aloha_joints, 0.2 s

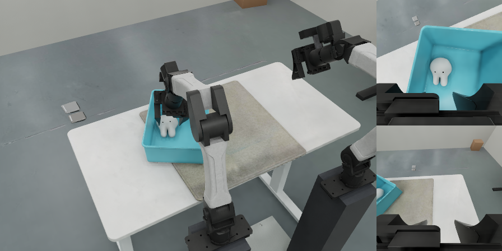R joints 0 72 72 -42 0 -1, 335 -250 229, 74 0 -68, 1 -100 1, 74. L joints -5 109 88 -42 -2 14, 428 236 96, 45 1 -89, -27 -95 -14, 73. Camera -437 547 960, 66 -29 -69, -40 -91 0
[-0.079, 1.906, 1.528, -0.725, -0.040, 0.238, 0.98, 0.002, 1.262, 1.254, -0.733, 0.005, -0.014, 1.00]

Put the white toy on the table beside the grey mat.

[-0.086, 1.926, 1.527, -0.733, -0.057, 0.247, 0.98, 0.002, 1.262, 1.254, -0.733, 0.005, -0.014, 1.00]
